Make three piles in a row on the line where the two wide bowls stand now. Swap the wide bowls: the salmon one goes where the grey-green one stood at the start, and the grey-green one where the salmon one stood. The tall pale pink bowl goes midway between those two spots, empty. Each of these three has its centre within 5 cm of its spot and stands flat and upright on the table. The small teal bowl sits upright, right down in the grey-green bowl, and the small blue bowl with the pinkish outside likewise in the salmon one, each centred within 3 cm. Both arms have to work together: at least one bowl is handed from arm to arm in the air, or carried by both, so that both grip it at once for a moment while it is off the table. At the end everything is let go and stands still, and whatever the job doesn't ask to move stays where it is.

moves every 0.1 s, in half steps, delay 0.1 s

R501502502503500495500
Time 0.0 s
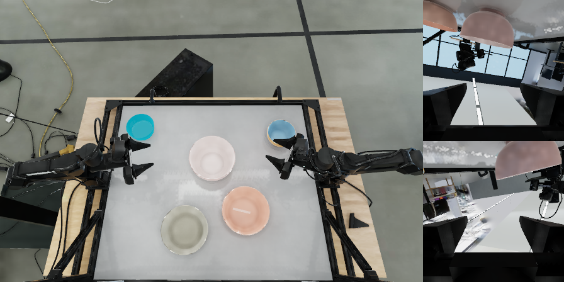C565 R554716339414516548450479416080 L444713329596516521476520595080

R501508508507500483500
R503518516512500467500
R507528523516500453500
R511536528516498440500
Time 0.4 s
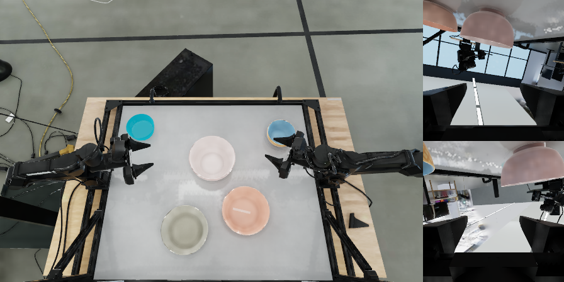C565 R554718341417526549448492415080 L444713329596516521476520595080

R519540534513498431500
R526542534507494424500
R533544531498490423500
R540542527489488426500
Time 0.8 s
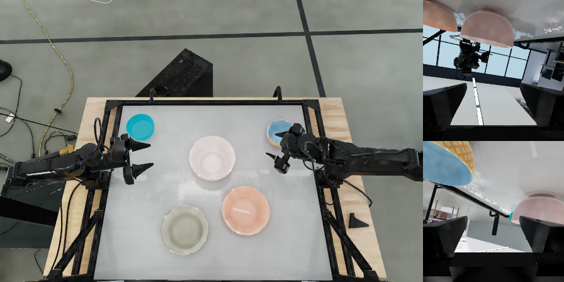C565 R558725347437559550454523414080 L444713329596516521476520595080

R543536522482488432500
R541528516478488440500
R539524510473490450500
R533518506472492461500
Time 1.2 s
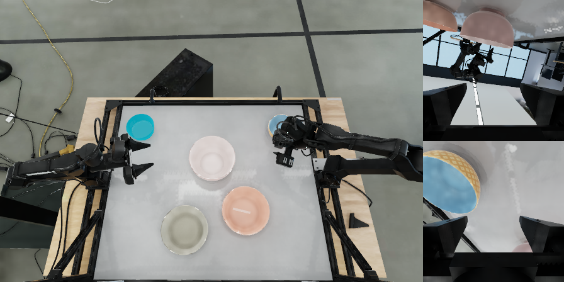C565 R565731352468588535474528407080 L444713329596516521476520595080

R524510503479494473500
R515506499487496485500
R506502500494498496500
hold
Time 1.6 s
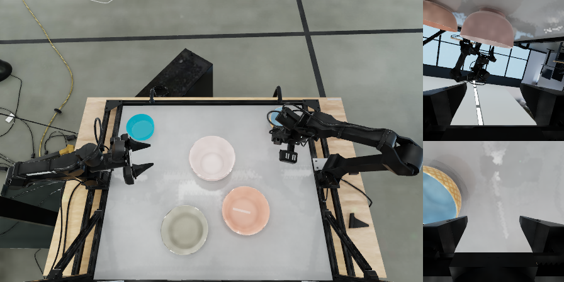C565 R569733353482596522481519404080 L444713329596516521476520595080

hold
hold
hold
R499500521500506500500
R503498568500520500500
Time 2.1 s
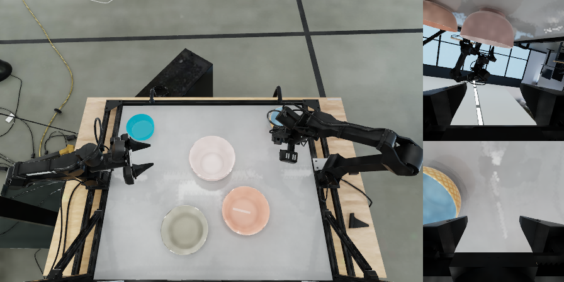C565 R569733354483596522480518404080 L444713329596516521476520595080

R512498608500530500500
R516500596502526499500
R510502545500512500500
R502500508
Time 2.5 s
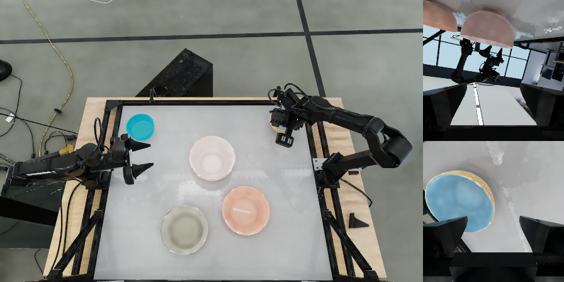C565 R572733370486596525466519408080 L444713329596516521476520595080

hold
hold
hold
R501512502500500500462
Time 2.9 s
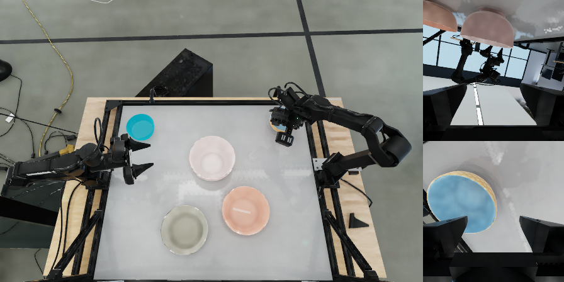C565 R572733370486596525465519408080 L444713329596516521476520595080

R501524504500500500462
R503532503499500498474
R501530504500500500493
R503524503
